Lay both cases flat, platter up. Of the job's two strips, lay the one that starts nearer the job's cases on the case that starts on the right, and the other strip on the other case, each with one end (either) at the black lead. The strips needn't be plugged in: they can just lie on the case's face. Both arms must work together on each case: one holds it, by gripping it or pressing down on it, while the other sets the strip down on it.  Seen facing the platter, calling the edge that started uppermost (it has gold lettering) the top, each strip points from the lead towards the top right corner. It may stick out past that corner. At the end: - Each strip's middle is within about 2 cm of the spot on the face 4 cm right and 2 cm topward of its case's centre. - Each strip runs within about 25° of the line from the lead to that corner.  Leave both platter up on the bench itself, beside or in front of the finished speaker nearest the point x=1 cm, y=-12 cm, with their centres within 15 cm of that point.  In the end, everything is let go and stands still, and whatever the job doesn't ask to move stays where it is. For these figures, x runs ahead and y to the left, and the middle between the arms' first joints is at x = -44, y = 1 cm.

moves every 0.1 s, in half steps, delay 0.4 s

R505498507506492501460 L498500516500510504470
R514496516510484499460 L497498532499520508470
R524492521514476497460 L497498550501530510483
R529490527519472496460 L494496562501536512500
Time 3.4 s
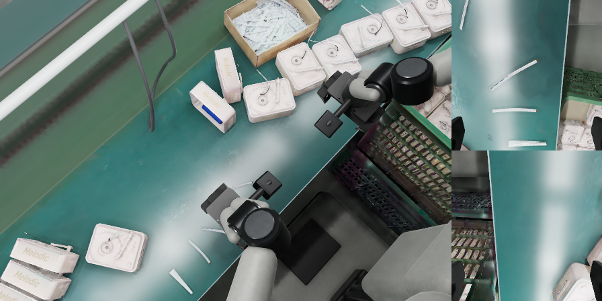C573 R569713339499600499426500568089e647625343 L508714276500600500572500430089e508627201

R531488527519470496462e521450472 L493496564501538514500e490490553
R529488527518470498477e519450470 L495496566501540514500e492488554
R522482540524470501500 L491490569502540516500
R522482542524470501500 L491490569500538516500
R529488533520470498500 L496498562499538514500
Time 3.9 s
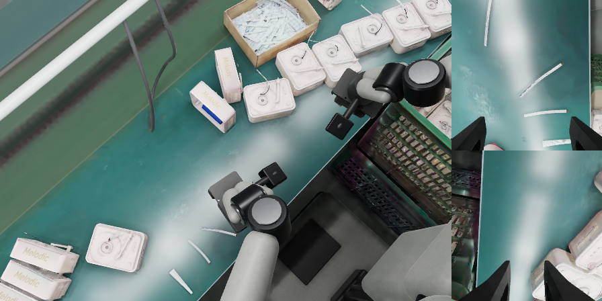C573 R573712343499599511413494549003e651620340 L507715287492600500553504415058e506628208

R531490533520472498500 L496498562499540514500
R529488535520472500500 L494498562499538514500
R529490533520472500500 L494498560499538514500
R530490535520472500500e522474462 L496498562498538516500
R529488533520470498500e522476462 L494496562500538516500
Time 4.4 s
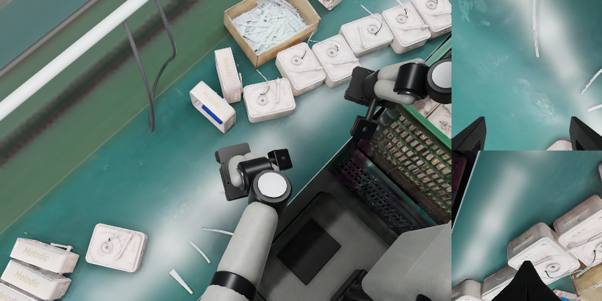C573 R578708350494596529403488520000e657611332 L505713303479598506520511403058e504627220

R522480539524468501500 L496496562499538514500
R514478536522468502500 L493496564499538514500
R533492530518472498500 L493492568503538514500
R533490532520472498500 L497492568503540514500
R529488529520470500500 L495496566500540516500
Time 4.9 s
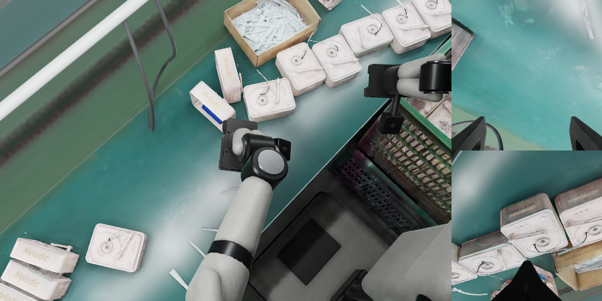C573 R583704358483589543402487488000e663607324 L503714318471595513486509401058e504628230

R527490529518472500500 L493494564501536514500
R522496520510484499500 L500494542501522508500
R517496514508488499500 L498494536501520508500
R515496514510484499500 L496496536499522508500
R520498516510484499500 L496494536499520508500
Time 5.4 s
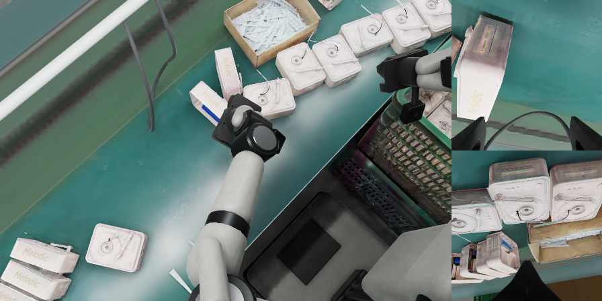C573 R589702364471581551409493460000e669605317 L501713334465591524454506411058e505630239

R519498512508488499500 L499492530501516506500
R515498508506492501500 L499496524502514504500
R511500507504492500500 L498496518500512504500
R513502507502494498500 L498496516500510504500
R511502507502496498500 L500496516500510504500
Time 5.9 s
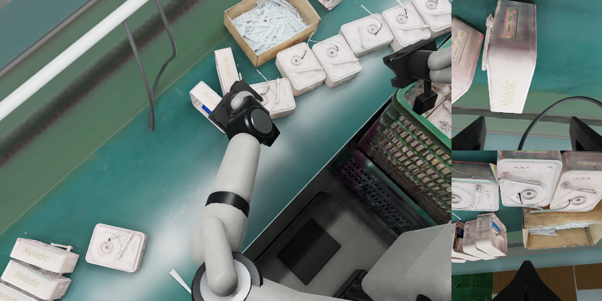C573 R592700368465577554415497448000e671605314 L500713342464588530441503420058e507630245

R510500505502496500500 L499496514502508504500
R510502505502494500500 L499496512502508502500
R512502505504496500500 L499496512500508502500
R512504503502498498500 L497496510500506502500
R510504501 L499494508
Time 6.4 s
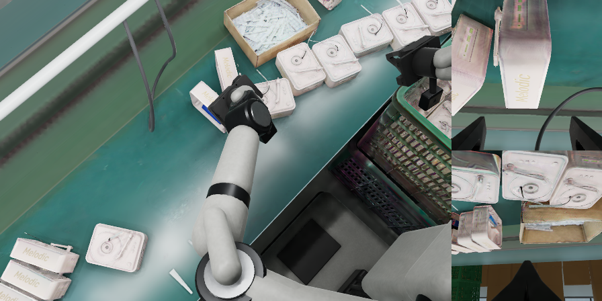C573 R593699369461575554418499443000e672605312 L500713345463587533435501424058e508631248

R506500503 L500496504
R506502503 L498496502
R506502501 L500496502
R506502501
R504502500
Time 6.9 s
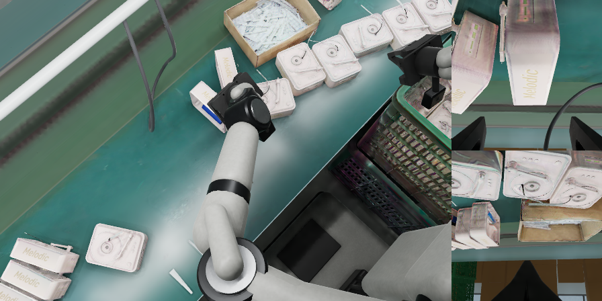C573 R594699370460574554419500441000e672605312 L500713347464587534432501426058e508631249

hold
hold
hold
L482512514496500498500
L465526529494500495500
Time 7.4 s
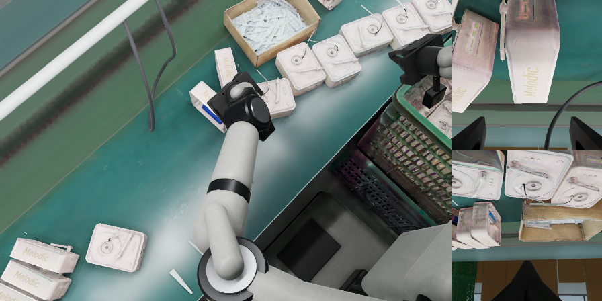C573 R594699370460574554419500441000e672605312 L500712347464587534432501427058e508631250

L460534534495498493500
L475544530495500493500
L479544532
L479542532
L490544521
L501544512
L508544505
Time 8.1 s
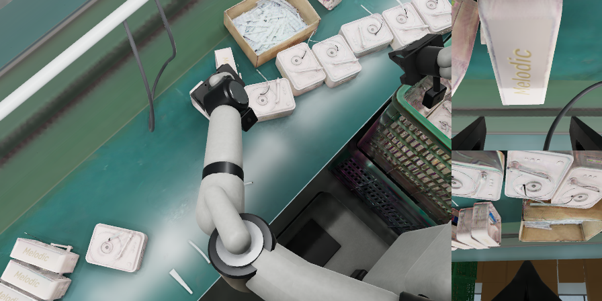C573 R594699370460574554419500441000e672605312 L489719355466589531432500426058e512636259

L506540501
L504528498
L504516500
L502506500500500500460
L502504500500500500460
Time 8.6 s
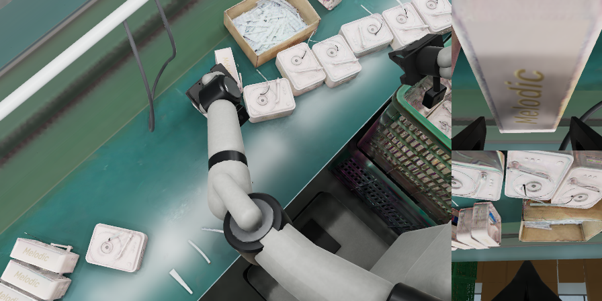C573 R594699370460574554419500441000e672605312 L487728358466589531432500427058e516642266

L502506498500500500460
L502506498500500500460
L502504498500500498460
L502504498500500498460
L502478498
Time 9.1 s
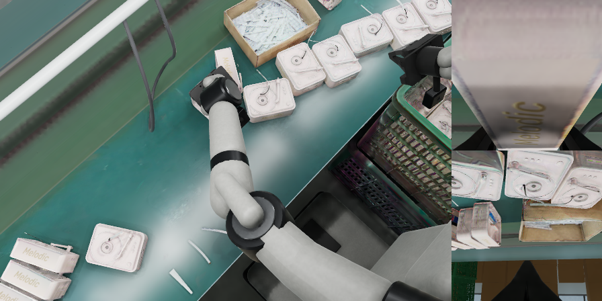C573 R594699370460574554419500441000e672605312 L487729358466589531432500427042e517643267

L502450498
L500412496
L498382498
L505380486
L513386475
L506434481
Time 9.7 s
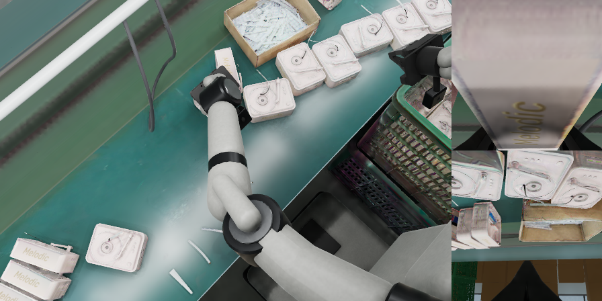C573 R594699370460574554419500441000e672605312 L488723357468590531432501427042e515639264

L493470493
L494496497
L496498498
L496498498
hold
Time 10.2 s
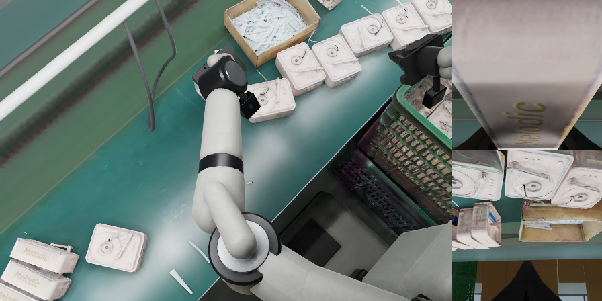C573 R594699370460574554419500441000e672605312 L492702355468589532431501428042e511627257

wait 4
L530502497507498495490
L561504494515500488490
L553504493511502489490
L549502495511502487490
L557502494516500486490
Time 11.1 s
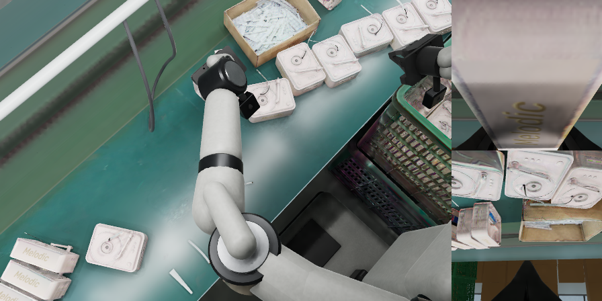C573 R594699370460574554419500441000e672605312 L492702355467589532433502426042e511627255

L575504490518502484490
L579508492516502482490
L577504494518502482490
L571504493518500484490
L575506490518502484490
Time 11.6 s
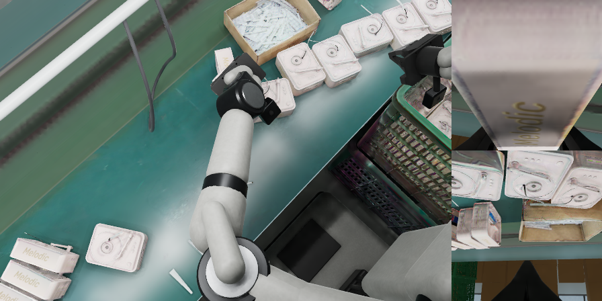C573 R594699370460574554419500441000e672605312 L507703353477587544433519428042e508628248

L577504492518502482490
L575502494518502484490
L573502496520502484490
L577502494520504484490
L577504494518502484490
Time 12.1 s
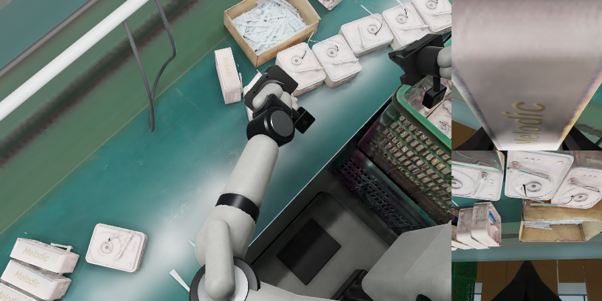C573 R594699370460574554419500441000e672605312 L524704351489583555437537431042e506632243

L577504494520502482490
L579504496522502482490
L575506494520504482490
L559528498520504482490
L540550502524502480490
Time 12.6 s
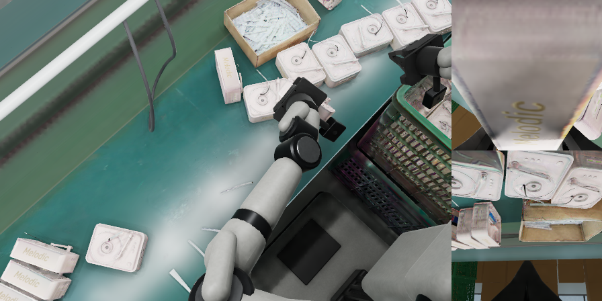C573 R594699370460574554419500441000e672605312 L543706349501573568445557439042e505640240

L526556501518502482490
L514560499516502484490
L510558505520502486490
L510564503518502484490
L514558501514504485490
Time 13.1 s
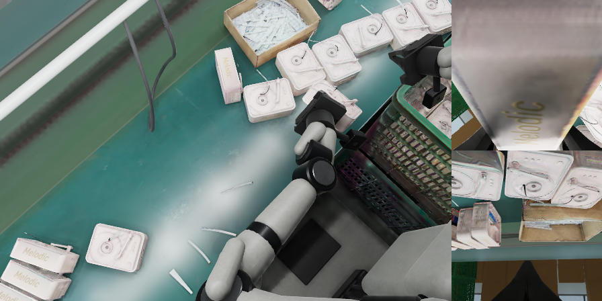C573 R594699370460574554419500441000e672605312 L556716347513560579455574450042e507653239

L511546507515504490490
L511532507511502493490
L510526505504502496490
L510510505502504498540
L508500505502504500540
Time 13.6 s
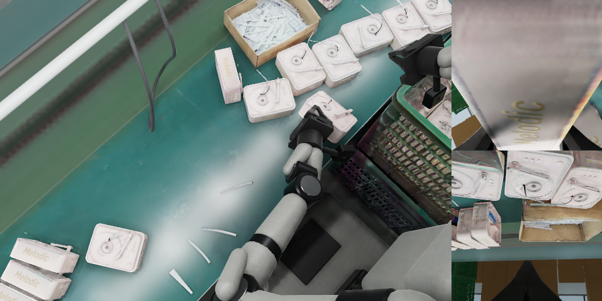C573 R594699370460574554419500441000e672605312 L555731347518548586464585461042e511666238

L506500501502502500540
L506500501502502500523
L506498503502502500508
L504496502
L504496502
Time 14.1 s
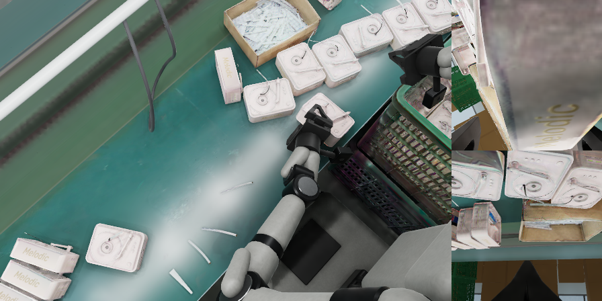C573 R594699370460574554419500441000e672605312 L556734348519546587465586462081e513670239

L504498500
hold
L495508491
L488516485
L478516478
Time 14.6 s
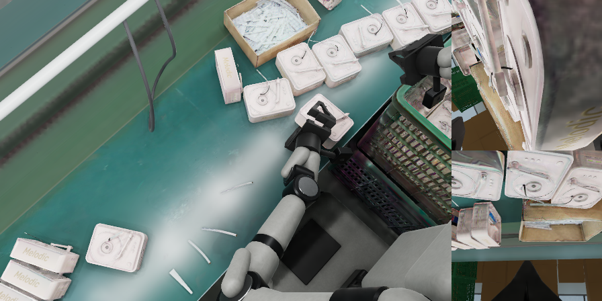C573 R594699370460574554419500441000e672605312 L556734348520546587465586463089e513670239

L469512471
L465496466
L465486466
L476480477
L476464477
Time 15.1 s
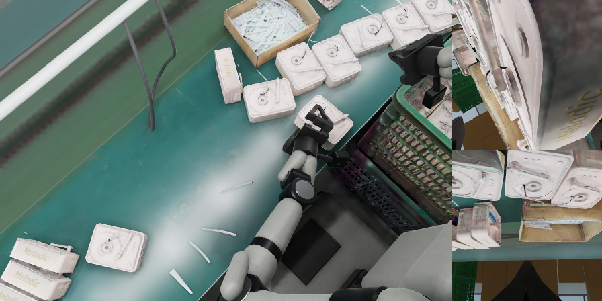C573 R594699370460574554419500441000e672605312 L554737345520545587465586464089e512669236

L477446471
L478462482
L483490492
L500502496
L500504496
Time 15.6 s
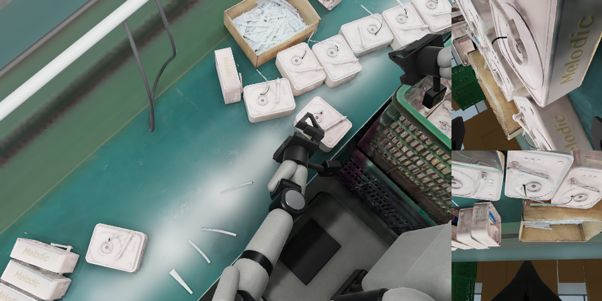C573 R594699370460574554419500441000e672605312 L548729338521544587465587465089e509663231

L498504496
L498502498
hold
hold
hold
L494482503495504510480
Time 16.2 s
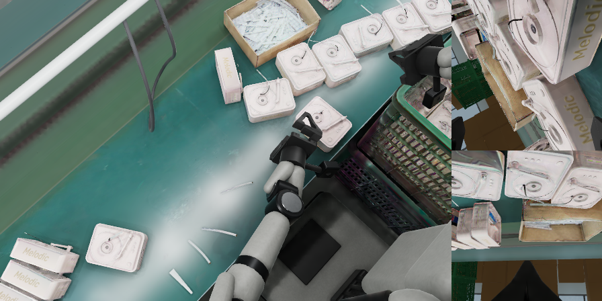C573 R594699370460574554419500441000e672605312 L546727337520545587464586464089e507659229

L489462507490510519480
L478438516489514527490
L472432521489516531500
L465446525487516533500
L459458528487516533500
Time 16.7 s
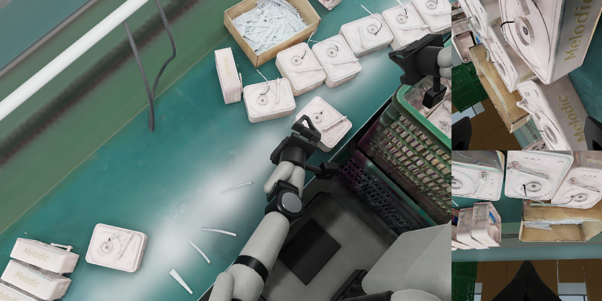C573 R594699370460574554419500441000e672605312 L546726337520551584459582460067e506655229

L452468537487516531500
L445480541487516531500
L443486542487516531500
L447488543487518531500
L445488547489518533500
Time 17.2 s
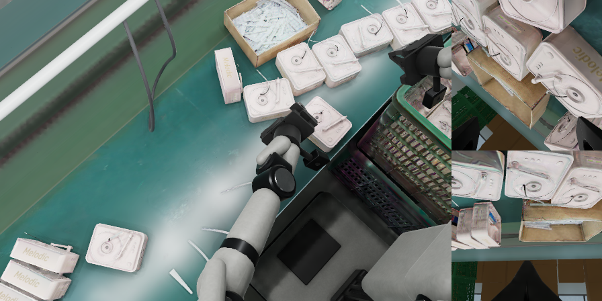C573 R594699370460574554419500441000e672605312 L537715342516566573433562459068e505640235

L445488547489518533500
L447488545487518533500
L449486545487516531500
L470488533494510519500
L479490528496510516500
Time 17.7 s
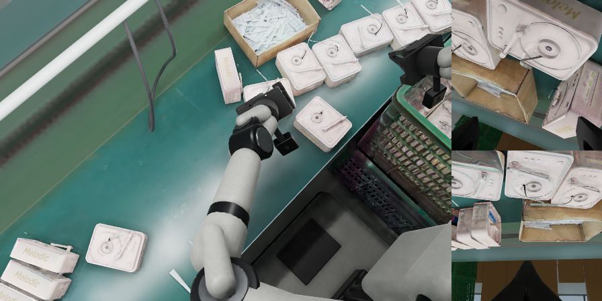C573 R594699370460574554419500441000e672605312 L523714351507579561415536463068e507633245

L473496523492512517500
L471492529494510517500
L483486528497508512500
L490492521497508510500
L488494517497506508500
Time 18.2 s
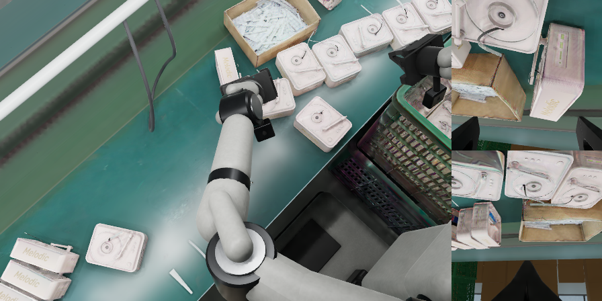C573 R594699370460574554419500441000e672605312 L512714357496585553406515469068e511630256

L488492515499506508500
L492492515499506506500
L495494514499504506500
L495492512499504506500
L493492511499504506500
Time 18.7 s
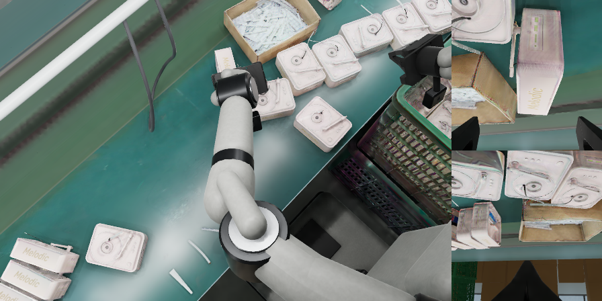C573 R594699370460574554419500441000e672605312 L508713360491586550404506473068e514630261

L491492511497504506500
L497494512
L503494510
L503494506
L500494504
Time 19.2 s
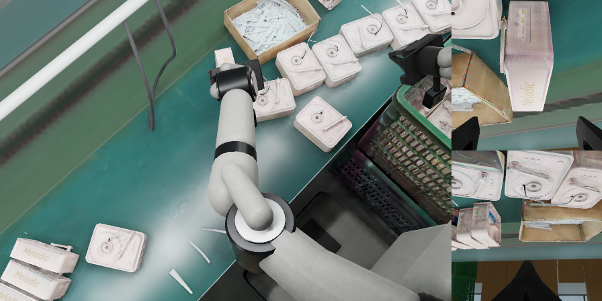C573 R594699370460574554419500441000e672605312 L505713362488587548403500475068e516629264

L500494504
L500494504
hold
hold
hold
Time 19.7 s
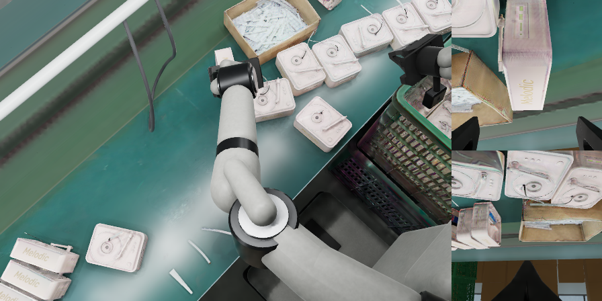C573 R594699370460574554419500441000e672605312 L505713363488587548403500476068e517629265

L496508518514500503500
L492518535526498505500
L494532542528498505500
L496542538524500504500
L495542546516500502500
L497544550
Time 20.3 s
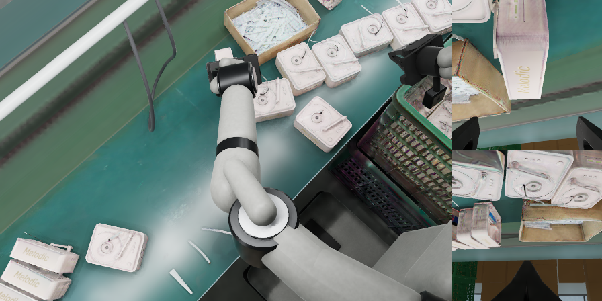C573 R594699370460574554419500441000e672605312 L503711366485583554403499475068e517631266

L504542543
L517544532
L516548516
L512548505
L510530503
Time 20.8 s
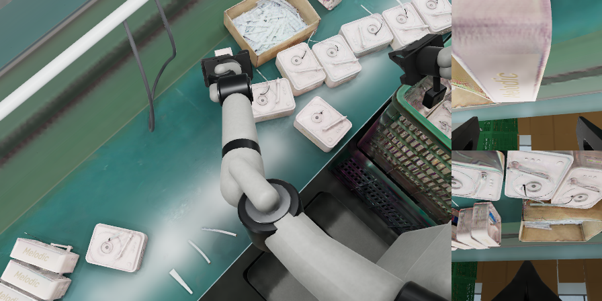C573 R594699370460574554419500441000e672605312 L499721378482574565403499474068e522641272

L508516501
L506504503502500500460
L502500502502500500460
L500502502500500500460
L500502502500500500460
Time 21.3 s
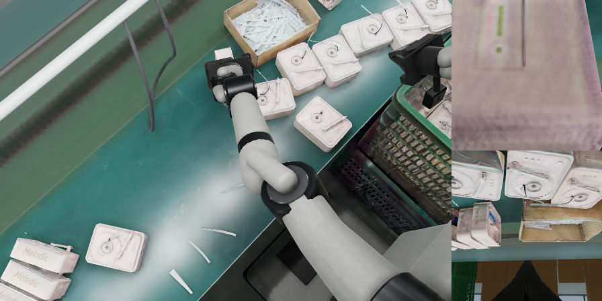C573 R594699370460574554419500441000e672605312 L501729379484575564403500475068e530647279

L504502502500500500460
L506502501500500498460
L500484500
L500464500
L498436500
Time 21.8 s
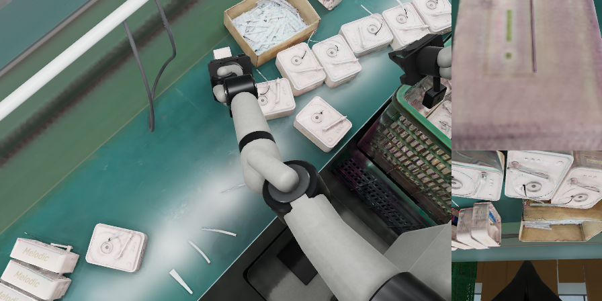C573 R594699370460574554419500441000e672605312 L500729379483574565403499475042e530646279

L488416499
L485412490
L488414485
L487448487
L484476496
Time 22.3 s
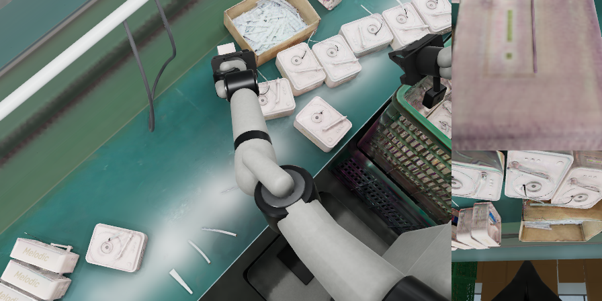C573 R594699370460574554419500441000e672605312 L503720380485575565403502476042e526642276

L494498499
hold
hold
hold
L513500475505494492490
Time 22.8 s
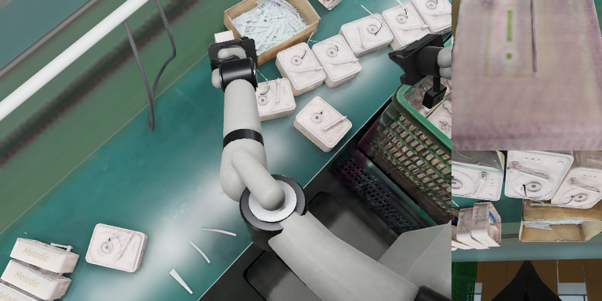C573 R594699370460574554419500441000e672605312 L502709378484574565403501476042e519633269

L527500453510490485490
L529502435512486481490
L517496435514484481490
L516492445512486483490
L522496444510486483490
L528496443512486481490
L528500445512488481490
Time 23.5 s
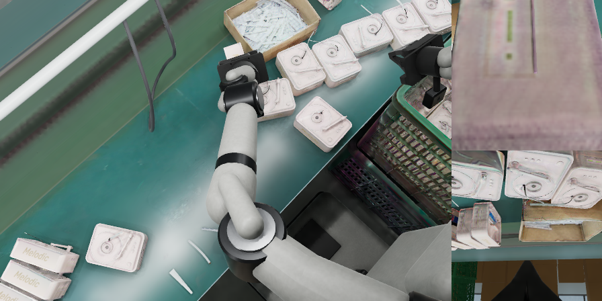C573 R594699370460574554419500441000e672605312 L510710367488571569406515469042e512633258

L524502442512486481490
L528498441512484479490
L530498447510488481490
L526502444510486481490
L528498443512484479490
